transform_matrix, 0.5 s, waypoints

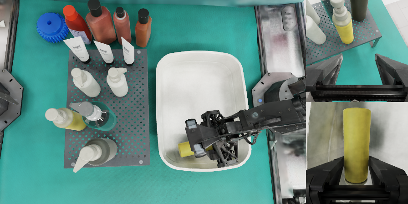R -138 -201 46, -24 20 -95, 96 21 -20, 40. L -78 262 278, -26 -69 -68, -94 34 1, 57. Camera -127 -8 691, 18 -5 -98, 0 -100 5
right matrix: -0.164 0.956 -0.242 -0.138 0.957 0.213 0.197 -0.201 0.240 -0.199 -0.950 0.046; gripper: 0.040
left matrix: -0.224 -0.939 -0.260 -0.078 -0.641 0.343 -0.687 0.262 0.734 0.013 -0.679 0.278; gripper: 0.057

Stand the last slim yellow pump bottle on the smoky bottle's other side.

right matrix: -0.466 0.878 -0.111 -0.124 0.844 0.478 0.244 -0.176 0.267 0.020 -0.963 0.106; gripper: 0.000
left matrix: -0.224 -0.939 -0.260 -0.078 -0.640 0.343 -0.687 0.262 0.735 0.012 -0.678 0.278
